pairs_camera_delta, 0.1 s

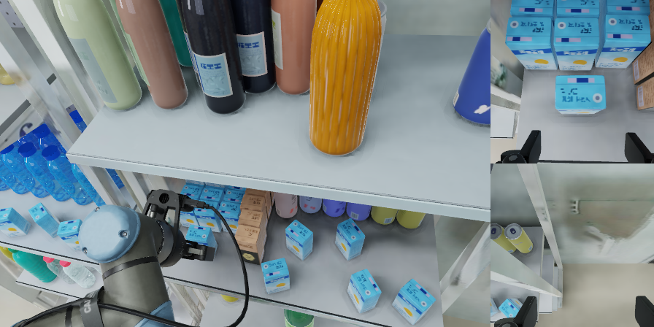R 463 33 348, 25 22 94, 96 11 -27, 88. L -118 185 739, 22 29 93, 96 12 -26, 76. Camera 757, -12 -65 -75

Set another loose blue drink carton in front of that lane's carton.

L: position x=-2 y=+4 z=-6 rotation rx=-0.2 ry=+0.0 rz=-0.1 grip=-1
